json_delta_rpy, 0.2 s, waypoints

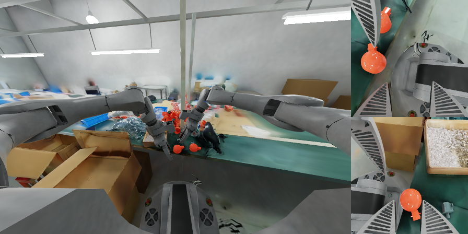R 305 -15 113, -3 44 -90, 100 7 0, 45. L 198 60 92, 7 -34 -94, -98 -20 0, 76. Base. Camera -241 23 565, 89 0 -45, 0 -100 0

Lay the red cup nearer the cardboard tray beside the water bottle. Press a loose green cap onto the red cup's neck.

{"right": {"position": {"x": 0.0, "y": 0.2, "z": 0.1}}, "left": {"position": {"x": -0.1, "y": 0.1, "z": -0.2}, "grip": 0.65}, "base": {"forward": 9.3, "left": -3.1, "turn_left": 0.3}}
